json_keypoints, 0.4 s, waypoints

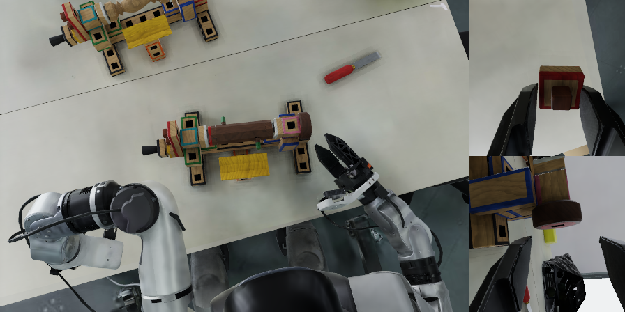R 250 -164 118, 88 47 -3, 11 -14 98, 52. L 154 329 76, -12 19 -97, -92 34 18, 31. Camera 146 32 834, 16 -4 -99, -22 -98 0
{"right": {"points": [143.7, -219.7, 121.8, 245.7, -158.7, 82.5, 253.9, -169.0, 152.9]}, "left": {"points": [168.6, 305.6, 192.8, 131.0, 337.1, 80.4, 177.9, 319.9, 71.4]}}

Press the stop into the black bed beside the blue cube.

{"right": {"points": [125.2, -226.7, 137.0, 211.4, -142.9, 102.5, 232.3, -168.5, 164.8]}, "left": {"points": [172.1, 287.4, 249.4, 119.8, 350.2, 160.9, 137.4, 348.3, 151.5]}}
